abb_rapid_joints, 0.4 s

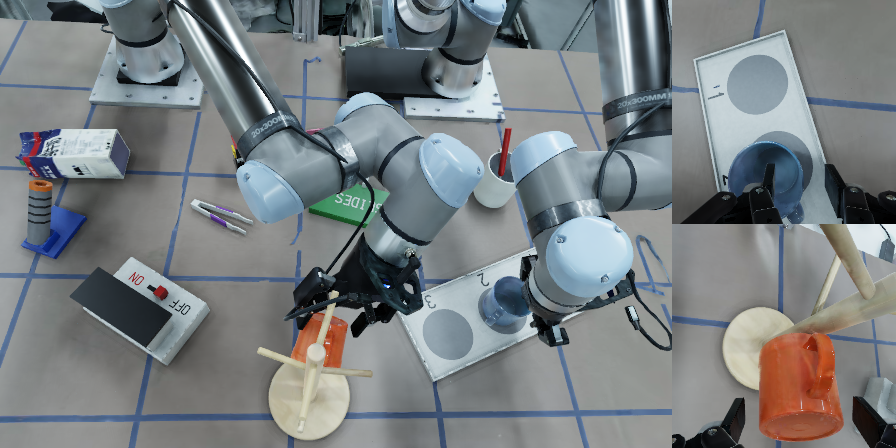R joints 122 -44 62 -115 -123 25, 689 40 142, 35 -41 -85, 1 -90 44, 88. L joints -84 -121 -86 -68 108 -91, 643 387 102, -14 29 -95, 99 12 -11, 44. Camera 881 -1 772, -51 8 -86, 2 100 8
T_ROB_R: MoveAbsJ [121.9,-43.9,62.1,-115.2,-122.6,24.8], vmax, fine, tool0;
T_ROB_R: g_MoveTo 88.0;
T_ROB_L: MoveAbsJ [-84.2,-121.4,-86.0,-68.3,108.0,-91.2], vmax, fine, tool0;
T_ROB_L: g_MoveTo 44.0;

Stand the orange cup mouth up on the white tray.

T_ROB_R: MoveAbsJ [121.7,-43.8,62.4,-115.6,-122.5,24.5], vmax, fine, tool0;
T_ROB_R: g_MoveTo 84.0;
T_ROB_L: g_MoveTo 44.2;
